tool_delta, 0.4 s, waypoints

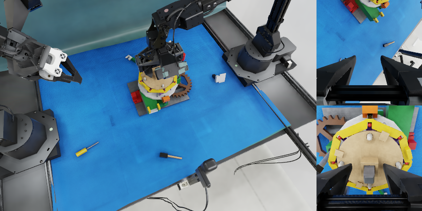R 14 511 398, 2 100 1, -93 2 -36, 52. L -196 347 249, 54 82 15, 82 -48 -33, 40. Camera 646, 2 89 46, 100 -2 0

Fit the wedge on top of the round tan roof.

R503427361468502526501 L490569575504483557501
